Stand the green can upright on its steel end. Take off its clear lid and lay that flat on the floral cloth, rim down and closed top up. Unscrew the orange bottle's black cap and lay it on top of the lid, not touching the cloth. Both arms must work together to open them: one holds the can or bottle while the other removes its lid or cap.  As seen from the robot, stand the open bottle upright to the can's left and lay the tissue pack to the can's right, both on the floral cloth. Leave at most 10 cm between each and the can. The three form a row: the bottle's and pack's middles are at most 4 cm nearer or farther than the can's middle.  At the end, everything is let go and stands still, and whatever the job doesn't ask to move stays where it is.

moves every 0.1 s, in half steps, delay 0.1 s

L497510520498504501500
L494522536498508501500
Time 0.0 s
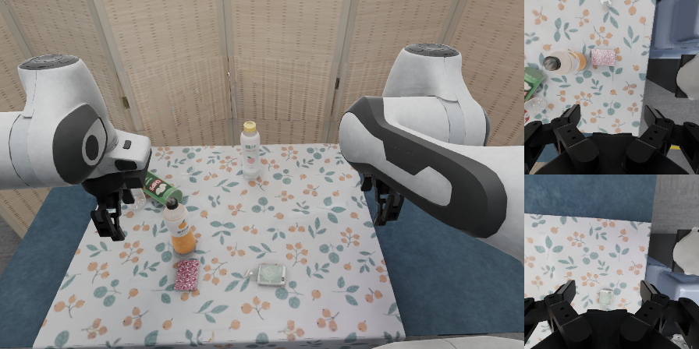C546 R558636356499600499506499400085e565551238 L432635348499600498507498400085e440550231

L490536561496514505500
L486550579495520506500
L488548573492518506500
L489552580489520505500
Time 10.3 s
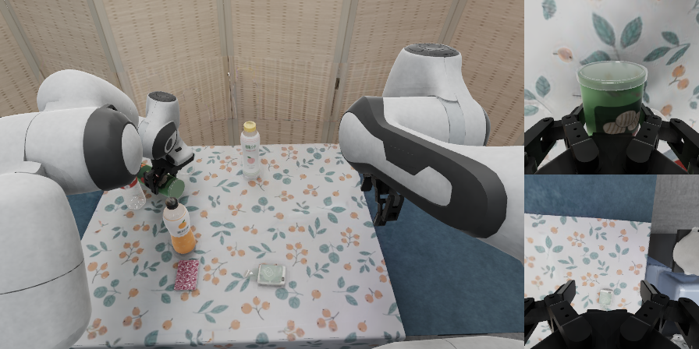C546 R558636356499600499506499400085e565551238 L422696428482598496446486417065e433573329

L586452517482472459490
L566468516487480468490
L569472517487480468490
L576474516487476465490
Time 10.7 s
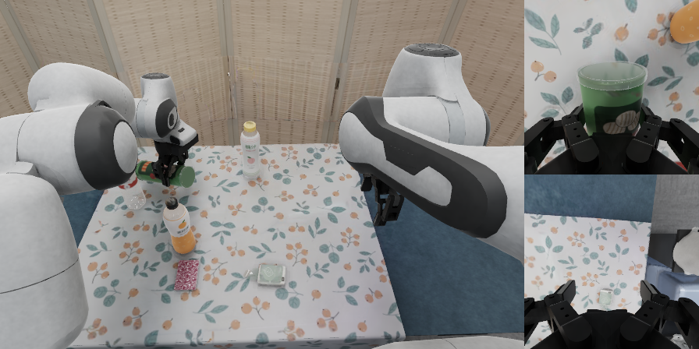C546 R558636356499600499506499400085e565551238 L431689429497599488455488412065e431572329

L567484513488480469490
L574476510489476468490
L584470506490472465490
L570476504490478470490
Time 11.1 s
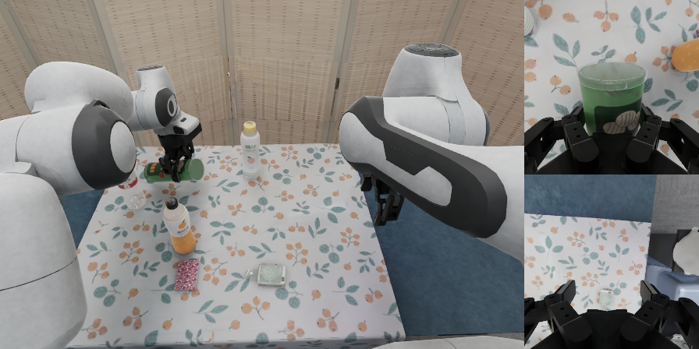C546 R558636356499600499506499400085e565551238 L441684430513598484464489407065e430574330

L574468496492476469490
L581462488493472466490
L568466488493476470490
L571458476495474469490
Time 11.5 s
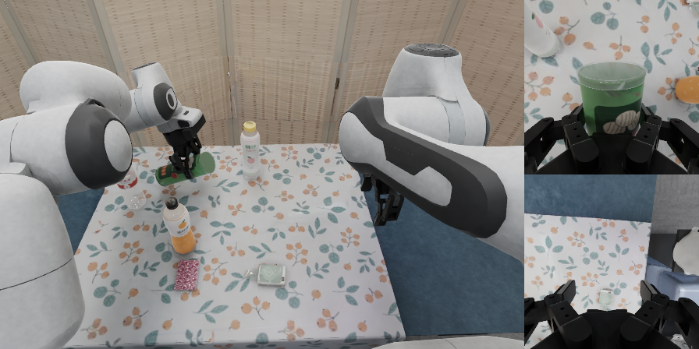C546 R558636356499600499506499400085e565551238 L451681430528595484475491404065e429573329

L576452462495470469490
L565456460496474474490
L568454453498472474490
L571452448499468471490
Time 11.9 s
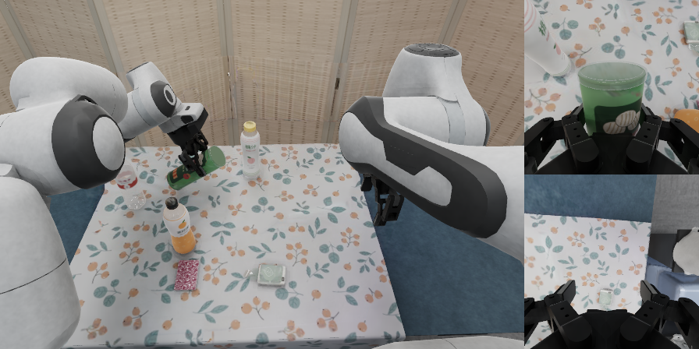C546 R558636356499600499506499400085e565551238 L460676428542590486486492401065e428570327

L564458451501472474490
L563458444501470474490
L565456440503468473490
L557460446502472476490
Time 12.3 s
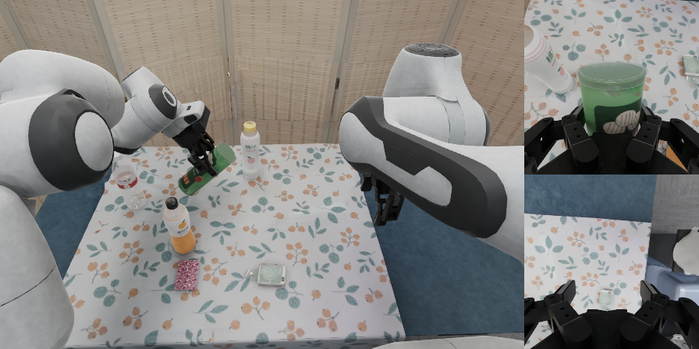C546 R558636356499600499506499400085e565551238 L469670423555583493499493400065e429564320

R495502504 L560460439505470476490
R489502508 L563460437507468475490
R489502508 L550468446508474480490
R471506521500502500500 L553472440509472479490
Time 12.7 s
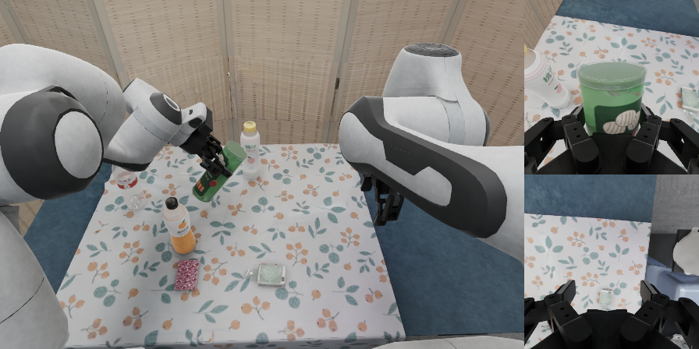C546 R558636356499600499506499400085e565551238 L478665418564577502512493401065e430558313

R456510532 L557472439511466475490
R458512531 L541478451510474480490
R443516541498506501500 L542486442510472480490
R433520551497508502500 L545488443514468478490
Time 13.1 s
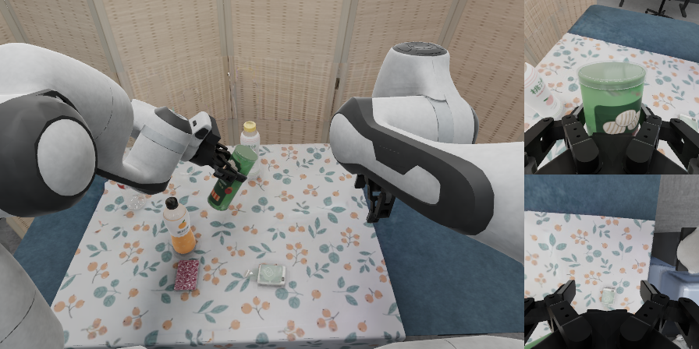C546 R554636358500600500506500400085e564550241 L488662410572568516527494404065e434552305

R419520561497510502500 L549498442517464475490
R409520566497510502500 L549510438518464477490
R417520560497508502500 L536514444514470482490
R417518560497508502500 L531518450515472484490
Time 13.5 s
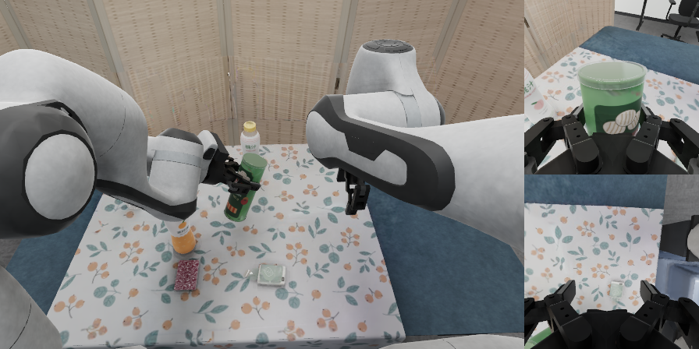C546 R544637365500600501503501400085e563547248 L496663403576556533543495410065e437549299

R416516561497508502500 L529520459517472483490
R422512556497508502500 L528518467517474483490
R416516558497508502500 L529518469519476481490
R412520559495510504500 L530516473522478479490
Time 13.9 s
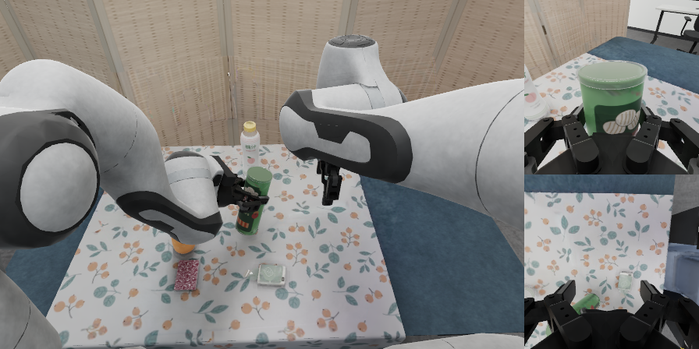C546 R534638372501600501500501400085e561544259 L500668396575548546554496416065e439549297

R417520553495510504500 L525514480522480479490
R413526553495510504500 L517514490522484479490
R410530553497508502500 L512514499522488479490
R421528548498508504500 L506510508520490480490
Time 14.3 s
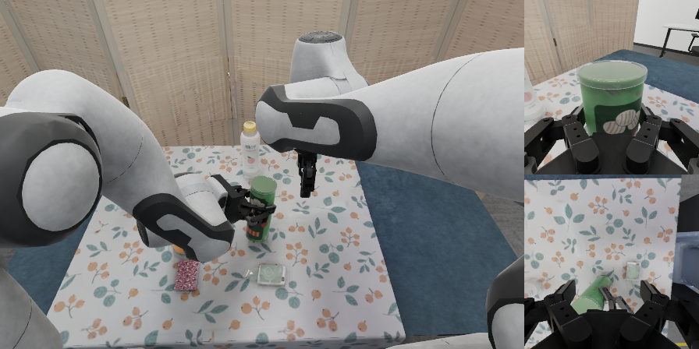C546 R523640379501600501497501400085e558543269 L504670391575536556560498420065e439549299

R421532545497508502500 L498516514519490481490
R429532542498508501500 L493520517518490484490
R435530537498506501500 L491520519515490487490
R443530534 L491520519511490492490
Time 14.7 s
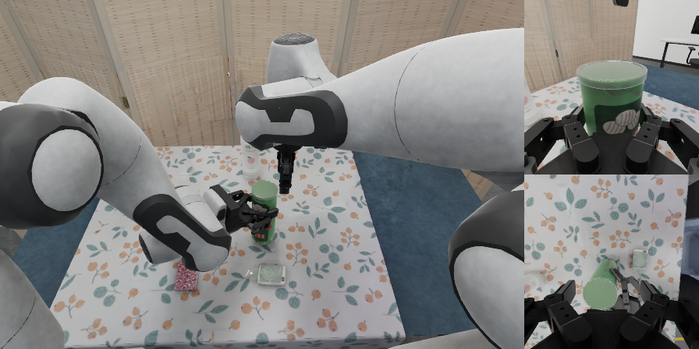C546 R513644384499600500494500400085e556543278 L505672390577526558561498420065e437552304

R453528531 L492516520509490496490
R461526528500504497500 L494510519508490497490
R469522525 L495506521508492497490
R477518519 L494502522508492497490
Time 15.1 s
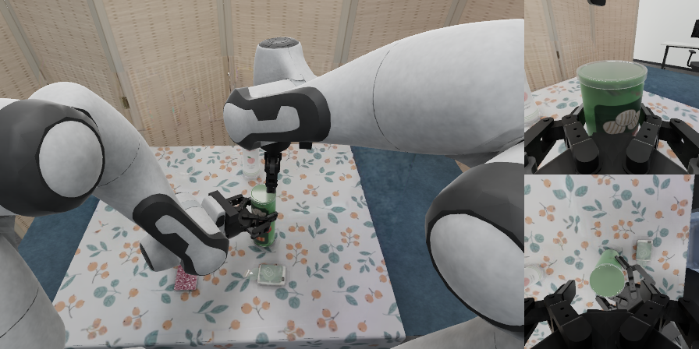C546 R506646387498600499493499400085e555543284 L505675390577524559561498421065e435554307

R480518517 L494504522508492497490
R485520516 L494506522508492497490
R485522516 L494506522506492498490
R485524516500504497500 L495508521506492498490
